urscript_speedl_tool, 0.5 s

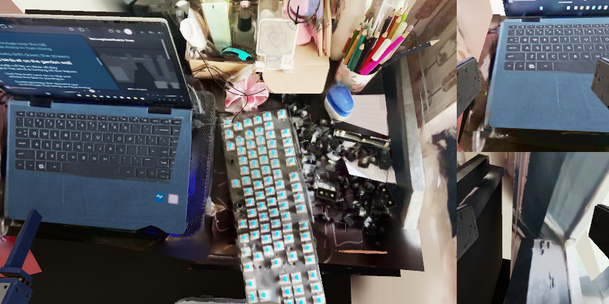R 437 467 59, 3 36 93, 98 -18 4, 86. L -344 470 49, 4 39 92, 100 2 -5, 86. Camera 592, -3 95 30, 100 3 0

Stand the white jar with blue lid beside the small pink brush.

speedl(in_tool([0.180, -0.305, 0.164, 0.49, 0.03, 0.60]), a=5) # right
rq_move(0) # right
speedl(in_tool([-0.001, 0.000, 0.000, 0.00, 0.00, 0.00]), a=5) # left
rq_move(0) # left
